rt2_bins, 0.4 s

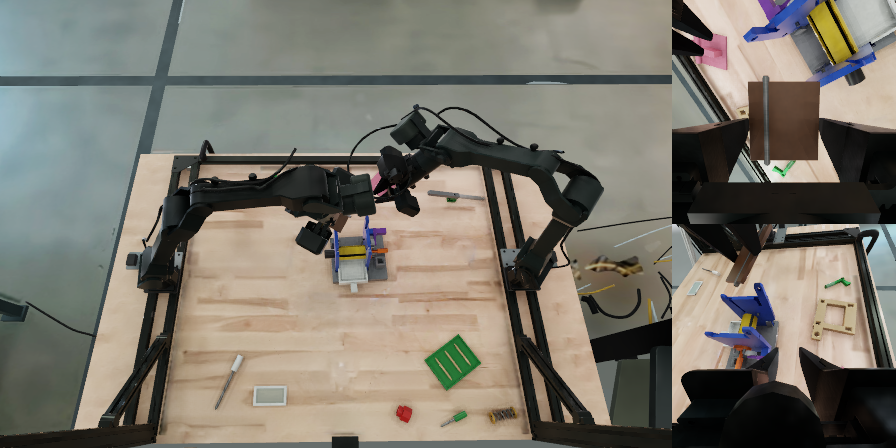R 177 -86 151, -19 65 -73, 98 15 -13, 23. L 104 26 196, 35 -14 -93, -80 48 -37, 59. Camera -302 28 1027, 42 -1 -91, 0 -100 1

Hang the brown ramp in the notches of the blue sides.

0 128 128 128 128 128 128 181 123 117 126 111 133 158 194
